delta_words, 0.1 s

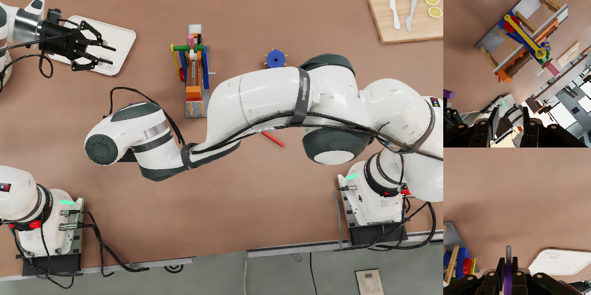R -285 901 423, -10 80 59, -99 -11 -2, 13. L -321 767 546, 87 50 -1, 34 -57 75, 34. Camera 1088, -1 94 33, 100 1 0

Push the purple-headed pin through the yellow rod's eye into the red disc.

R right 16 up 21 away 28 tipaway 8 ccw 12 tipright 4 close 13 L left 1 up 1 tipaway 0 open 1
